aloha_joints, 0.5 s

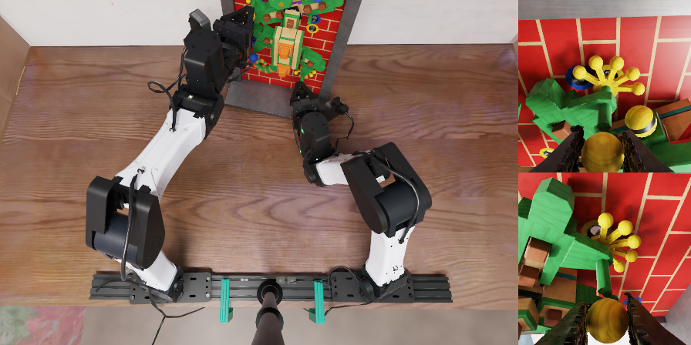R joints 26 116 49 63 18 87, 497 -83 143, 99 10 -9, -8 -10 -99, 23. L joints -21 102 80 21 5 -89, 532 47 353, 91 -41 -1, -1 -4 100, 23. Camera 0 21 873, 34 1 -94, 0 -100 -1
[-0.359, 1.774, 1.397, 0.367, 0.094, -1.557, 0.25, 0.448, 2.028, 0.852, 1.095, 0.318, 1.523, 0.25]

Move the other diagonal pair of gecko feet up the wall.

[-0.359, 1.736, 1.369, 0.362, 0.104, -1.557, 0.13, 0.467, 2.004, 0.822, 1.107, 0.348, 1.523, 0.13]
